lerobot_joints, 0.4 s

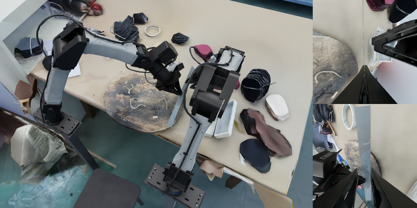R joints 2 124 97 -70 -45 -7, 386 -150 99, -11 70 -71, 5 -71 -71, 31. L joints -43 120 85 -19 26 -59, 329 -127 88, 9 -68 -73, 8 -72 69, 1. Camera -193 -319 869, 46 27 -85, 49 -87 -1
{"right_j1.pos": 1.9, "right_j2.pos": 123.9, "right_j3.pos": 97.1, "right_j4.pos": -70.0, "right_j5.pos": -44.7, "right_j6.pos": -6.6, "right_grip.pos": 32, "left_j1.pos": -43.1, "left_j2.pos": 119.5, "left_j3.pos": 84.7, "left_j4.pos": -19.1, "left_j5.pos": 25.8, "left_j6.pos": -58.5, "left_grip.pos": 1}

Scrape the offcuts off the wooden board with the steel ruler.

{"right_j1.pos": -0.7, "right_j2.pos": 127.1, "right_j3.pos": 107.0, "right_j4.pos": -80.0, "right_j5.pos": -39.6, "right_j6.pos": -24.1, "right_grip.pos": 30, "left_j1.pos": -40.5, "left_j2.pos": 115.7, "left_j3.pos": 82.1, "left_j4.pos": -30.0, "left_j5.pos": 28.1, "left_j6.pos": -42.5, "left_grip.pos": 0}
